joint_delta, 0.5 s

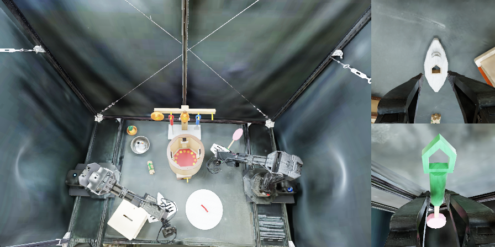R joints -22 0 40 -30 64 -60, 189 -265 82, 38 -31 -87, 58 82 -4, 18. L joints -24 19 7 4 66 39, -149 89 72, 9 2 -100, -41 91 -2, 34. Camera -204 -17 1252, 44 0 -90, 3 -100 1

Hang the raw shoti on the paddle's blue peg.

R508476475579504475482 L493520511488479492499
